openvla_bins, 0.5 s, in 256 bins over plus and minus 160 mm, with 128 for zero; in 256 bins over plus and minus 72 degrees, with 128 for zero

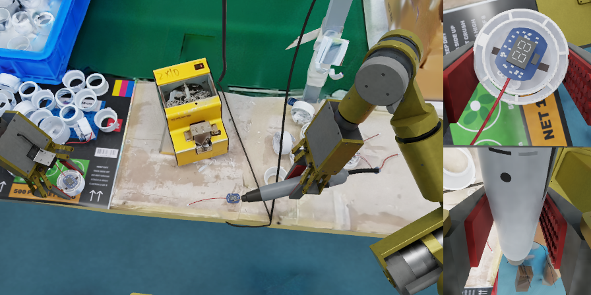R 144 74 878, -29 59 75, 13 80 -58, 31. L -323 76 958, 40 53 74, -34 84 -42, 51. Camera 947, 0 -45 -89

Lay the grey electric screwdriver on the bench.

218 148 161 136 109 139 62 128 128 128 128 128 128 123
